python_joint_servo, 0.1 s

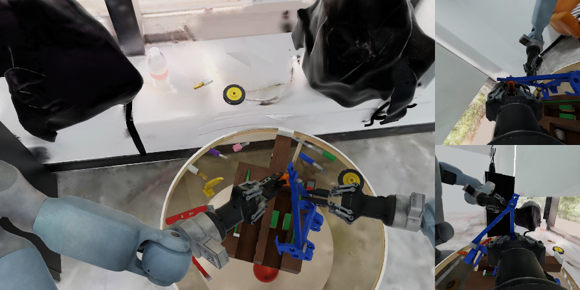R joints -154 -43 95 71 85 29 -68, 483 -56 265, -14 97 -17, 99 15 3, 12. L joints -18 -33 78 -136 -32 31 -45, 469 11 332, 85 -50 -15, -40 -45 -80, 20. Camera 129 17 1232, 37 15 -92, 39 -92 0
right.servo_j([-2.683, -0.754, 1.651, 1.241, 1.478, 0.506, -1.185])
right.gripper.move(0.012)
left.servo_j([-0.316, -0.569, 1.370, -2.369, -0.557, 0.544, -0.780])
left.gripper.move(0.020)

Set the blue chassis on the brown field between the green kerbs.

right.servo_j([-2.683, -0.756, 1.654, 1.243, 1.480, 0.508, -1.185])
right.gripper.move(0.000)
left.servo_j([-0.413, -0.484, 1.326, -2.377, -0.665, 0.467, -0.554])
left.gripper.move(0.008)
